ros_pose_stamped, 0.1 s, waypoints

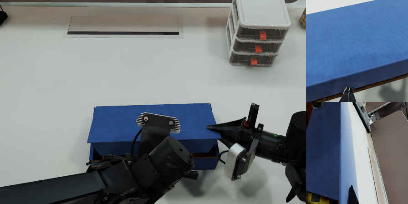R 348 -136 114, 44 88 -15, 40 -5 92, 4. L 291 -17 106, 69 -17 -70, -23 -97 1, 0. Camera 11 -7 698, 58 0 -82, 0 -100 0
right_pose: {position: {x: 0.3477, y: -0.1357, z: 0.1141}, orientation: {x: 0.313, y: 0.690, z: 0.652, w: 0.026}}
right_gripper: {position: 0.0036}
left_pose: {position: {x: 0.2915, y: -0.0172, z: 0.1064}, orientation: {x: 0.917, y: -0.103, z: 0.383, w: 0.048}}
left_gripper: {position: 0.0000}

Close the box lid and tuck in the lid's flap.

right_pose: {position: {x: 0.3477, y: -0.1361, z: 0.1146}, orientation: {x: 0.311, y: 0.694, z: 0.649, w: 0.028}}
right_gripper: {position: 0.0000}
left_pose: {position: {x: 0.2935, y: -0.0183, z: 0.1049}, orientation: {x: 0.918, y: -0.097, z: 0.381, w: 0.049}}
